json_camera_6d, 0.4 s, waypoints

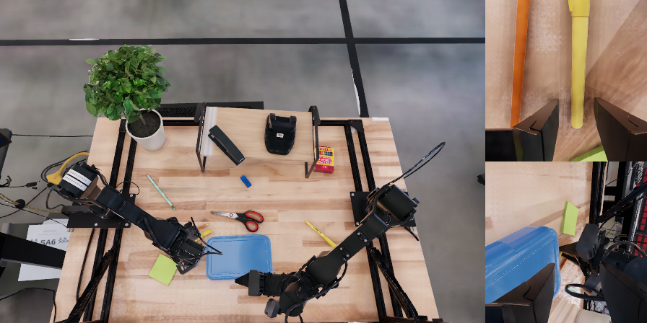R 1 345 848, -89 11 45, -45 -37 -81, 32. L -211 296 1003, -2 42 91, 54 77 -34, 24. Camera 1051, 1 -42 -91
{"right": {"position": [0.001, 0.345, 0.848], "rotation": [-0.075, 0.921, -0.382, -0.454, -0.373, -0.809], "gripper": 0.032}, "left": {"position": [-0.211, 0.296, 1.003], "rotation": [0.844, -0.482, 0.235, 0.536, 0.771, -0.343], "gripper": 0.024}}

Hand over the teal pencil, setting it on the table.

{"right": {"position": [0.001, 0.345, 0.848], "rotation": [-0.074, 0.921, -0.382, -0.454, -0.373, -0.809], "gripper": 0.032}, "left": {"position": [-0.210, 0.292, 0.995], "rotation": [0.843, -0.483, 0.236, 0.537, 0.771, -0.342], "gripper": 0.025}}
